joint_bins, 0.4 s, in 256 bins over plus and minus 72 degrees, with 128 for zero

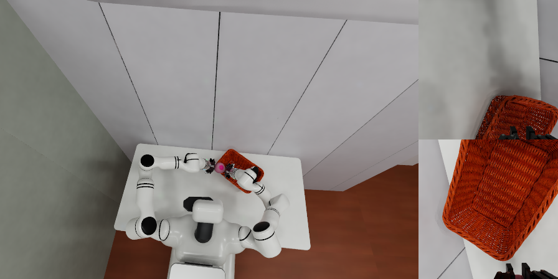R joints 42 100 -103 -113 -141 -98 332, 390 -100 194, 41 24 -88, -91 18 -38, 17. L joints -84 -83 -28 -84 -77 51 22, 405 -23 196, 31 -31 -90, 91 -18 37, 17. Camera -91 -12 1444, 48 2 -88, 7 -100 1

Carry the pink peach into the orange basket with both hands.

116 124 134 129 123 139 113 64 120 114 129 148 134 123 132 65
